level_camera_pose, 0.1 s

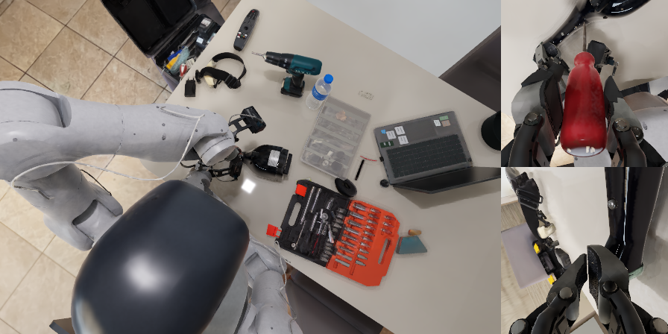R -128 1037 261, 25 54 80, -17 84 -52, 0. L -51 841 194, 16 98 12, 58 1 -82, 32. Camera 1086, 0 99 17, 100 0 0
R468759315525554580483584448000 L487710298516598512558501418032

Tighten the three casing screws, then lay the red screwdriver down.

R468762314524556579484583446000 L488710298516598510587491451000
